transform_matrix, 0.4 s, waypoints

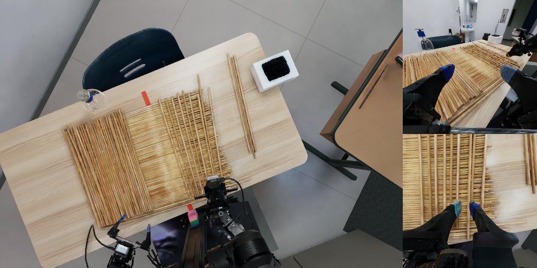R 181 -136 54, 63 -12 -77, -18 -98 1, 14. L 151 188 135, 72 -70 3, -70 -72 3, 91. Camera 314 -139 1356, 4 -2 -100, -39 -92 0
right matrix: 0.758 -0.182 0.627 0.181 -0.135 -0.983 -0.122 -0.136 0.638 0.008 -0.770 0.054; gripper: 0.014
left matrix: -0.004 -0.697 0.717 0.151 0.042 -0.716 -0.697 0.188 0.999 0.027 0.032 0.135; gripper: 0.091

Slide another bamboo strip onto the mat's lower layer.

right matrix: 0.760 -0.188 0.623 0.142 -0.141 -0.982 -0.125 -0.134 0.635 0.008 -0.772 0.050; gripper: 0.013
